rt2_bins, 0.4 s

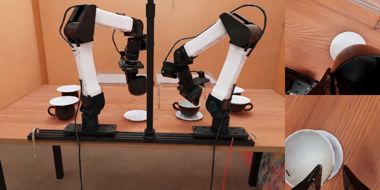R 182 -180 96, 35 -37 -86, -86 -50 -13, 27. L 202 118 184, 17 15 -97, 38 -92 -8, 7. Camera -806 8 443, 95 5 -31, 5 -100 0

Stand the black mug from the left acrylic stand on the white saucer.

0 128 128 128 128 128 128 186 119 124 93 140 130 167 255
